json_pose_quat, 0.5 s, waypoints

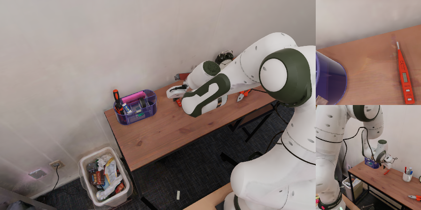R 538 -30 100, 37 15 -92, -20 -95 -23, 44. Camera 41 357 1031, 47 -25 -85, -47 -88 0
{"arm": {"position": [0.538, -0.030, 0.100], "rotation": [0.099, -0.972, 0.120, -0.177], "gripper": 0.044}}

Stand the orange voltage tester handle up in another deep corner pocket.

{"arm": {"position": [0.531, -0.053, 0.065], "rotation": [-0.012, -0.965, 0.046, -0.259], "gripper": 0.039}}
